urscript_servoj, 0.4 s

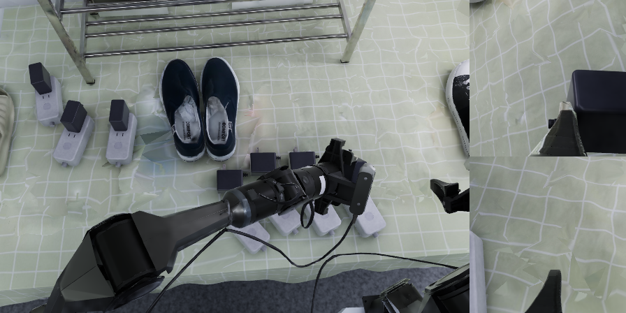R joints -66 74 -38 52 61 -104, 223 -438 128, 64 13 -76, 19 -98 -1, 73. L joints -64 124 -96 6 16 48, 262 -243 108, 34 -68 -65, -75 22 -62, 56. Camera -3 -6 854, 39 -2 -92, -7 -100 0
servoj([-1.1593, 1.2936, -0.6700, 0.8993, 1.0637, -1.8072]) # right
rq_move(71) # right
servoj([-1.1166, 2.1565, -1.6782, 0.1050, 0.2813, 0.8304]) # left
rq_move(113) # left

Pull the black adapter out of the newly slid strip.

servoj([-1.1619, 1.2971, -0.6712, 0.9269, 1.0612, -1.8242]) # right
rq_move(69) # right
servoj([-1.1176, 2.2444, -1.9116, 0.1838, 0.5270, 1.1139]) # left
rq_move(129) # left
